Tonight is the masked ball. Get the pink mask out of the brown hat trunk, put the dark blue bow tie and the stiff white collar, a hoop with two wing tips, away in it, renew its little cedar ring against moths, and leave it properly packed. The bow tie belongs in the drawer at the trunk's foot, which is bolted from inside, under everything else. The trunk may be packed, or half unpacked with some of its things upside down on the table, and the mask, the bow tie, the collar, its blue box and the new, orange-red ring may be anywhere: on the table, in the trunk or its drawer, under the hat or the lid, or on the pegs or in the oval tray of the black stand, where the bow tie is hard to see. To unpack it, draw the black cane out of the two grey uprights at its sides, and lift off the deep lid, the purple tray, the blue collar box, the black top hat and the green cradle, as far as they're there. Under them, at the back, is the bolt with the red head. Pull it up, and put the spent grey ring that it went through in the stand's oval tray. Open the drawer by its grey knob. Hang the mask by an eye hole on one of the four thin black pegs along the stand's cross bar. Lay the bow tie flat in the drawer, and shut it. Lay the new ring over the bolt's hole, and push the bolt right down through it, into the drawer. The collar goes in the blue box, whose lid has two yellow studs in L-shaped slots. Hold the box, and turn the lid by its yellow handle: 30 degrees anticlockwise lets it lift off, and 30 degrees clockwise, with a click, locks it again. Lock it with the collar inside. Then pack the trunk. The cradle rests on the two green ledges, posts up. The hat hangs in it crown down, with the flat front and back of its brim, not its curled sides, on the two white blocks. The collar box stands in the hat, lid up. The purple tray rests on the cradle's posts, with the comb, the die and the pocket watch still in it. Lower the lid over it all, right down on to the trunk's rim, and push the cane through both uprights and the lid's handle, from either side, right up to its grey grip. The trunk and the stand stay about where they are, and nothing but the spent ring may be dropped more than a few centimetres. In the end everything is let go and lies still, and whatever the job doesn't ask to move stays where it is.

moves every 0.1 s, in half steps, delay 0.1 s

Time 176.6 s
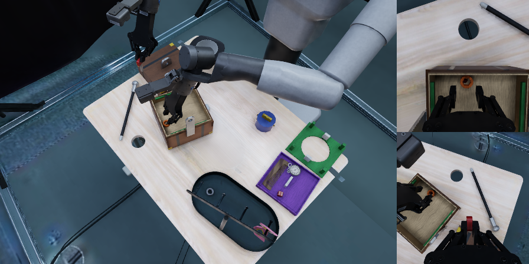C563 R458659390475584453411500546009e476595501 L477692361463591484463502593032e578632347

L540468519500510503500
L557478522500514503500e545484454
L568484525500518500500e550478449
L543488511497512500500
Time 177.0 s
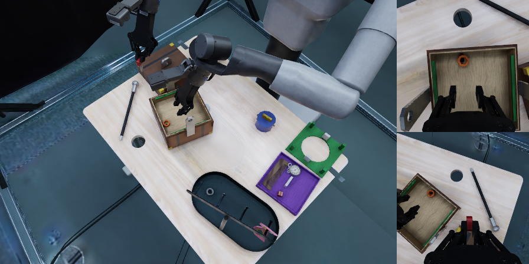C563 R458659390475584453411500546009e476595501 L488687366461591488472501596032e586631339

L545490508499512501500
L561490509500516500500e549478461
L575492509501518499500e560470456
L547492504500510500500
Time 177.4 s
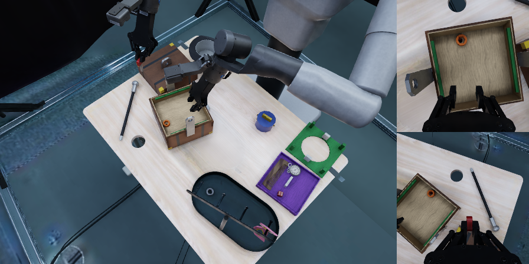C563 R458659390475584453411500546009e476595501 L499685367459591492481500598032e594628333

L548498497501510501500
L561500492504514501500
L573502485504514499500e579476468
L569504478506512500500e582474474
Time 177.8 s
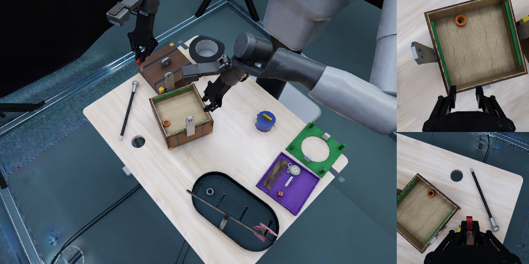C563 R458659390475584453411500546009e476595501 L510685366458591498489498599032e607624328

L568508468506512503500
L569512464507510501500
L546506478504506499500
L542506474504506499500
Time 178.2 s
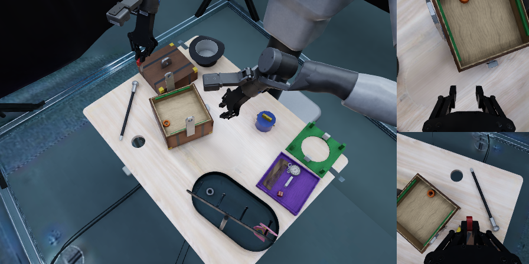C563 R458659390475584453411500546009e476595501 L522686360457590504496494600032e624620325

L549508470509510503500
L565512454507510501500
L545508471504506499500
L544508470506506500500
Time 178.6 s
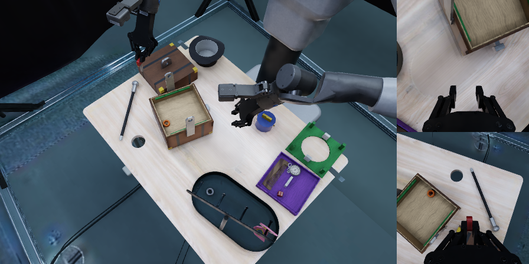C563 R458659390475584453411500546009e476595501 L531688354457589511503489599032e636615325

L551508466507512504500
L565514451507510501500
L544512467506506500500
R510512484500508500492 L544510467504508501500
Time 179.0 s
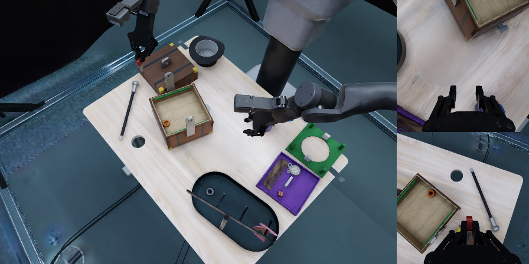C563 R458659390475584453411500546009e475595499 L541689348456588519511485598032e647609327

R521522467500514500492 L552508467504514504500
R534532460501512499492 L566512453503512503500
R521524476501508499492 L542508468503506500500
R518524476501510499492 L544508470501508501500
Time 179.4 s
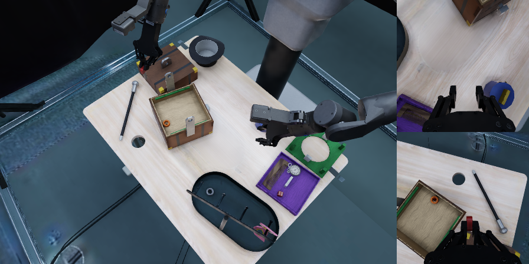C563 R462663383471584455416500554009e473596492 L551691342456586525520482596032e655604330

R519526469500514500492 L553506471501516504500
R532532461500514500492 L570512460501516504500
R520524477501508499492 L545508474501510501500
R521524476501508499492 L549512475499510499500
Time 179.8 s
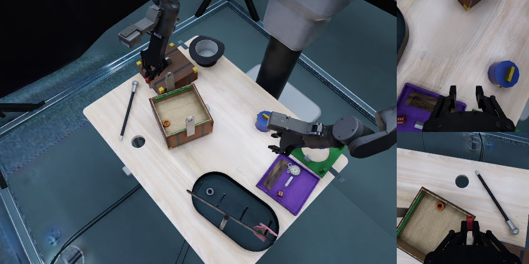C563 R466667377467584457421500561009e472599483 L561692336456584531531482593032e660600333

R519526469500514500492e499528449 L558512478497518503500
R532534461501514499492e502532438 L572516470496518501500
R520522474501510499492 L548512480497510500500
R520520474500510500492 L546512481496510501500
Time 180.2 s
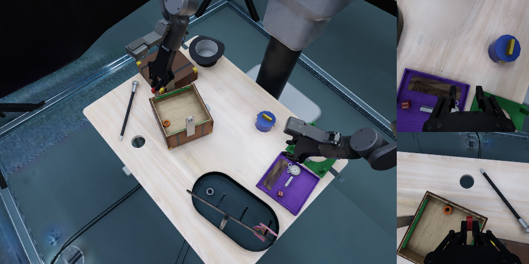C563 R470672371463584461427500568009e472603473 L571694332458584534543485589032e664597335

R519524469500514500492 L559516482493516501500
R529532462501514499492 L575522475493516499500
R518522476501510499492 L548514485496510499500
R515524479501508499492 L548516485493510499500
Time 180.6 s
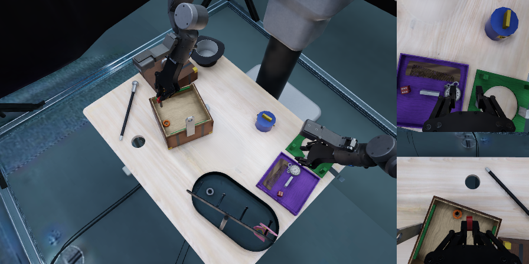C563 R474676365460584464433500574009e474607464 L583697329461586534552490585032e667595338

R514528474500512500492 L558520484490518499500
R520532472500512500492e514506449 L569522481490516499500
R513524481500508500492e511498463 L548516485493510499500
R501518490 L542516488494508497500
